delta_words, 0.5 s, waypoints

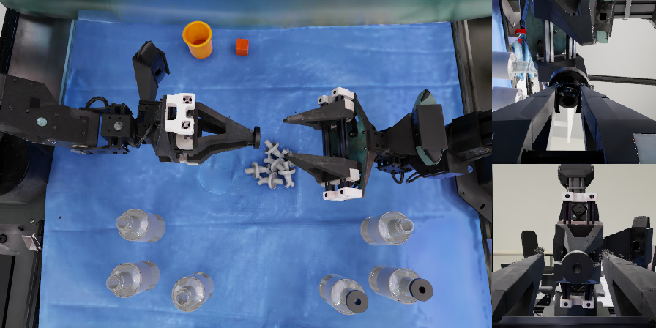R 47 431 141, -86 -51 -1, -1 -1 100, 42. L -19 439 145, 99 11 -1, 11 -99 1, 13. Camera 680, -3 97 24, 100 4 0

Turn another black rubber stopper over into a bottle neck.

R left 2 up 6 away 5 tipnear 1 tipleft 2 open 1 L right 8 up 13 away 4 tipright 6 close 13
